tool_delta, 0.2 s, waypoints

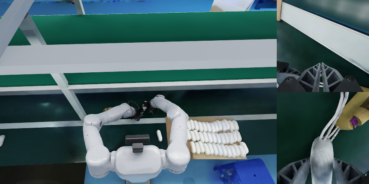R 66 1367 742, -46 85 27, -86 -50 11, 30. L 34 1349 652, 55 80 23, -73 60 -34, 2. Camera 1390, 0 83 55, 100 0 0

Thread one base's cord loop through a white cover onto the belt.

R501498502500500500516 L498499502499500501526
